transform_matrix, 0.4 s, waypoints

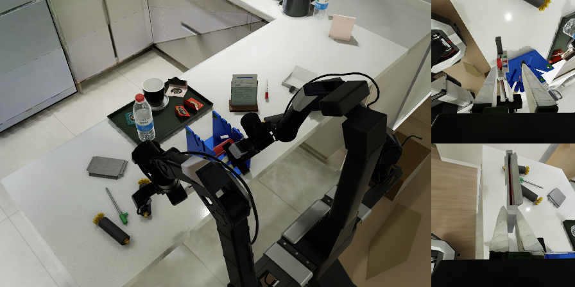R 314 140 145, 24 90 -37, 93 -10 35, 11. L 327 286 203, 32 -29 -90, 92 -15 37, 36. Camera -235 649 1148, 48 -45 -75, -69 -73 0
right matrix: -0.275 0.932 0.237 0.314 0.426 -0.103 0.899 0.140 0.862 0.348 -0.369 0.145; gripper: 0.011
left matrix: 0.244 0.915 0.321 0.327 0.945 -0.149 -0.291 0.286 -0.219 0.374 -0.901 0.203; gripper: 0.036

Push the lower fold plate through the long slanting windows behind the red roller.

right matrix: -0.275 0.932 0.236 0.314 0.426 -0.103 0.899 0.140 0.862 0.348 -0.369 0.145; gripper: 0.000
left matrix: 0.215 0.923 0.318 0.326 0.951 -0.124 -0.283 0.285 -0.222 0.363 -0.905 0.180
